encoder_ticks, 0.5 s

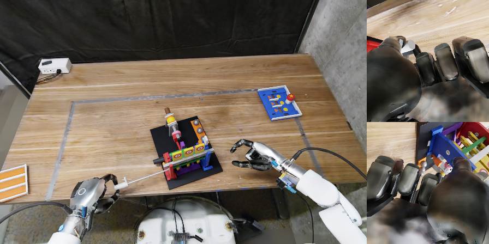R joints -97 -33 16 -118 -1 15 22, 369 -177 121, 6 90 -42, -98 14 16, 36, tips -20 -142 240, -19 -188 241, 3 -143 142, 23 -147 143, 40 -148 124. L joints 118 20 -18 -133 50 -12 3, 315 239 75, 32 -40 -86, 93 30 20, 14, tips -40 155 229, -41 178 229, -19 151 138, 1 153 133, 18 163 120. Camera 34 36 875, 55 -5 -83, -10 -100 0
950,1673,2235,703,2031,2215,2304,36,-20,-142,240,-19,-188,241,3,-143,142,23,-147,143,40,-148,124,3387,2272,1844,530,2617,1911,2080,14,-40,155,229,-41,178,229,-19,151,138,1,153,133,18,163,120

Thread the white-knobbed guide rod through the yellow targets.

950,1673,2235,703,2031,2215,2304,38,-20,-143,240,-18,-187,241,3,-143,142,23,-147,143,40,-148,124,3378,2265,1865,518,2635,1930,2072,0,-40,154,229,-41,178,229,-19,151,138,1,153,133,18,163,120
